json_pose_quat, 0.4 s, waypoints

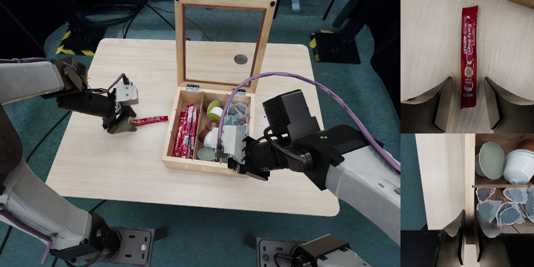R 193 -70 70, 4 65 -76, 100 -7 0, 12. L 334 238 19, 18 -68 -71, -97 -25 0, 46. Camera 60 -3 560, 41 6 -91, 7 -100 -3
{"right": {"position": [0.193, -0.070, 0.070], "rotation": [0.236, -0.686, -0.640, -0.252], "gripper": 0.012}, "left": {"position": [0.334, 0.238, 0.019], "rotation": [0.232, 0.732, -0.566, 0.301], "gripper": 0.046}}

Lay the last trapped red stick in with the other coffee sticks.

{"right": {"gripper": 0.000}, "left": {"position": [0.333, 0.239, 0.013], "rotation": [0.229, 0.730, -0.570, 0.299], "gripper": 0.042}}
